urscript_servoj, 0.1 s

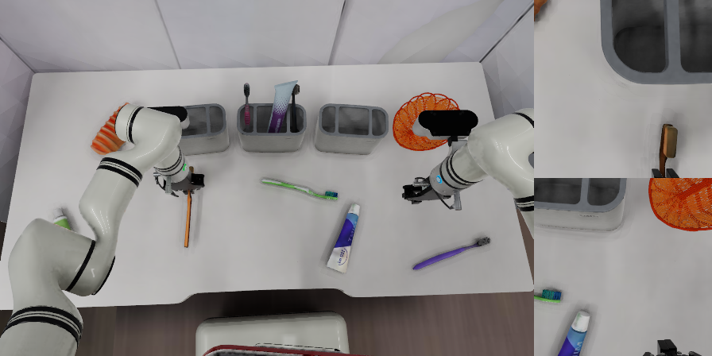R joints 36 92 -98 -77 -131 -100 203, 342 -297 112, 1 1 -100, 0 -100 -1, 0. L joints -56 -111 93 39 146 82 -200, 391 191 36, -2 -1 -100, 5 -100 1, 8. Camera 151 21 877, 30 -1 -95, -2 -100 1
servoj([0.6263, 1.5990, -1.7043, -1.3517, -2.2945, -1.7519, 3.5474]) # right
rq_move(255) # right
servoj([-0.9692, -1.9437, 1.6200, 0.6778, 2.5450, 1.4329, -3.4889]) # left
rq_move(221) # left

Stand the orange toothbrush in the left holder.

servoj([-0.9542, -1.9091, 1.6134, 0.8049, 2.5365, 1.5484, -3.5288]) # left
rq_move(255) # left
